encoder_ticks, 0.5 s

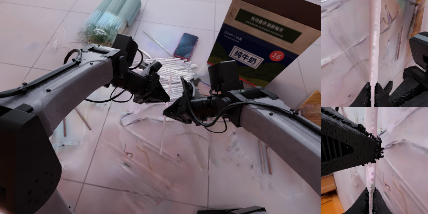R joints 9 91 56 -31 -51 31, 308 -37 126, 14 81 -57, -12 -56 -82, 6. L joints -17 116 89 -50 54 -16, 358 -36 126, -13 -81 -58, -9 -57 82, 6. Camera 119 -1 570, 43 -3 -90, -3 -100 2
2151,3079,2685,1695,1465,2403,6,1849,3369,3063,1475,2657,1871,6

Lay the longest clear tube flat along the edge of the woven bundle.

2147,3080,2685,1688,1468,2394,0,1852,3362,3057,1479,2655,1869,29
